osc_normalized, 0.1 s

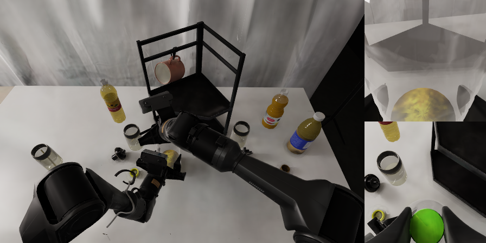R 352 83 233, 57 30 -76, 49 -87 1, 32. L 348 82 85, 91 -26 -32, -28 -96 -1, 75. Camera 2 1 717, 62 5 -79, 5 -100 -3

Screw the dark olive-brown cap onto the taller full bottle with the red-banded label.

[0.004, -0.004, 0.000, 0.005, -0.002, -0.093, 0.44, 0.000, -0.001, 0.000, 0.003, 0.003, 0.097, 0.31]
